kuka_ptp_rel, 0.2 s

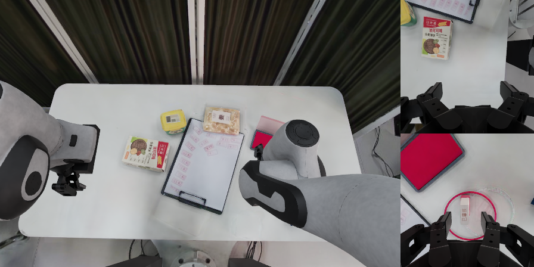R joints 6 -1 -3 -159 -1 158 15, 388 -231 78, 1 0 -100, -83 -55 -1, 44. L joints 1 -41 1 -155 1 113 46, 326 261 299, 0 1 -100, -100 -1 0, 85. Camera 176 -21 888, 38 1 -92, 2 -100 0

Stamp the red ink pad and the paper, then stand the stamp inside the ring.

R: PTP_REL {A1 -0.33, A2 2.26, A3 0.45, A4 0.32, A5 0.29, A6 1.79, A7 -0.19}
R: GRIP(36.2)
